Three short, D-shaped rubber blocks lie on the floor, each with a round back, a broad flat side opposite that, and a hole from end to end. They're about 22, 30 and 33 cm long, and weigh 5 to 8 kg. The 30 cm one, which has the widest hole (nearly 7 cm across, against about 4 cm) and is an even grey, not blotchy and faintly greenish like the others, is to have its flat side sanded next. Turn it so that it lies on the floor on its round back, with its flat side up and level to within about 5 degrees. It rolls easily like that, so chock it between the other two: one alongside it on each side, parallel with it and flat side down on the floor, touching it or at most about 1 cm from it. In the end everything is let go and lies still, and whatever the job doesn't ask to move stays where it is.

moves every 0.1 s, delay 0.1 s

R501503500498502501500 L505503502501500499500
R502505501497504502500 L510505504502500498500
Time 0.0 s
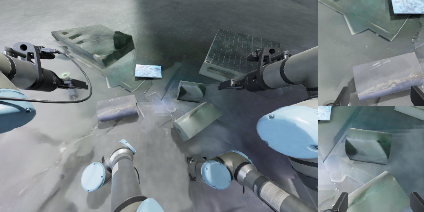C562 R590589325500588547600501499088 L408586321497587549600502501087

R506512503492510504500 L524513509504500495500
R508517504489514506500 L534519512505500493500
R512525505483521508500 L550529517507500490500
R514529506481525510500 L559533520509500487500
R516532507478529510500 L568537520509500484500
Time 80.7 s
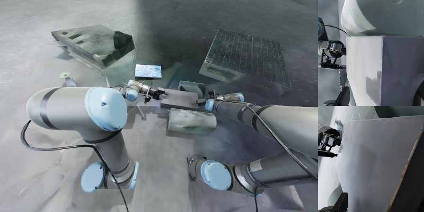C562 R571663344412545513547584526088 L524660358592535484465594504087

R495497501
R497497501
R496496501
R497497501
R496496501
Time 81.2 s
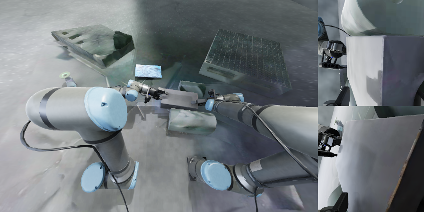C562 R571663343412545513547584526088 L524660358592535484465594504087

R496496502
R497497501
R497497501
R497497501 L502501500
R497497501 L504501500
R497497501 L505499500
R497497501 L504498500
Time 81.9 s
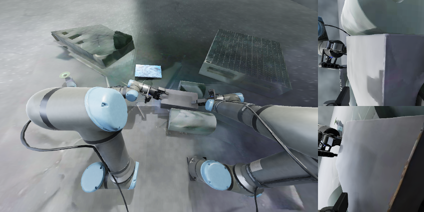C562 R571663344412545513547584526088 L525660358592535484465594505087

R497495502 L503495501
R497493504 L503492502
R498492504 L504491502
R499491505 L505490503501499500500
R503491504 L508491502
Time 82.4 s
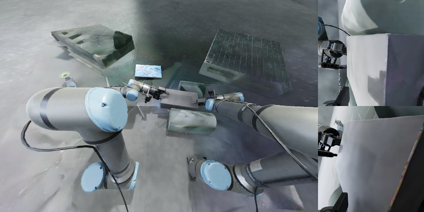C562 R571663344412545512547585525088 L525659358592536484464593503088

R506492504 L511491501
R511493502 L517492498
R515494502 L519493498
R521495501 L525494496
R523495500 L528494496
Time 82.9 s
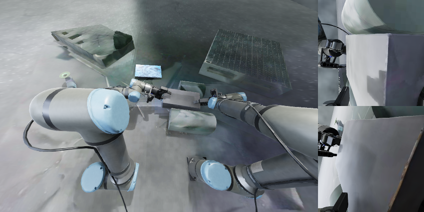C562 R576662343412545512547585525088 L530658358592537485463593504088

R525496499 L530495495
R525497499 L529496495
R523497500 L528495495
R521498500 L526494496
R516498501 L521495498
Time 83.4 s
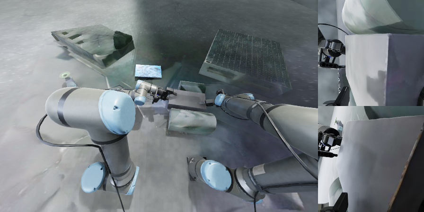C562 R587662341412545512547585526088 L541659356592537485463593503088

R513499502 L518495498
R507500503 L511496499
R503501503 L508498499
R500501502 L504500499
R499502501500499500500 L503502498500501499500
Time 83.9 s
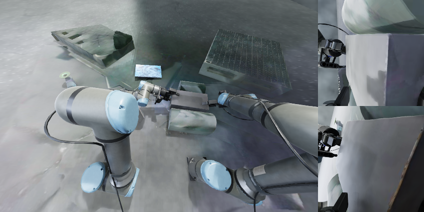C562 R591663341412545512547585526088 L546660355592537485463593503088

R500502501 L501503498
R501504502 L500505498
R501504502 L500505500
R501502501 L499504500
R500501501 L499502500
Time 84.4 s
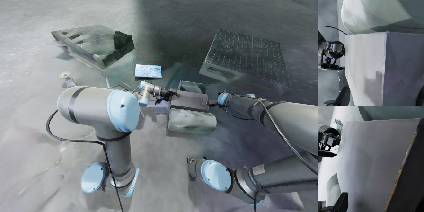C562 R592664341411545511546585526088 L546661355592536485464593504087

hold
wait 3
R504499500 L496500500
R509498499 L491499501
R519496497 L482496503
R525495496 L476494504
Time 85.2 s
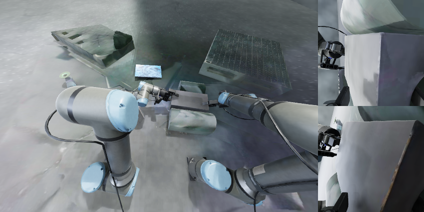C562 R594664341411545511546585526088 L544661355592536484464593503087

R537494499 L465492505
R544493502 L457491505
R550493506 L451491505
R550493507 L452492505
R544495507 L459494505
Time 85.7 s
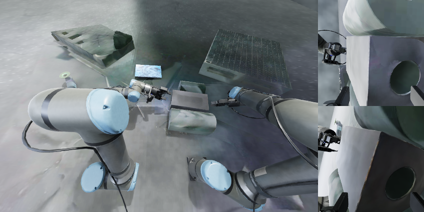C562 R611661342411545511546585526088 L526658357592536484464593503087

R537496506 L465494505
R523498503 L478496503
R515499502 L485497502
R506500500 L495499501
R503500500 L497499501
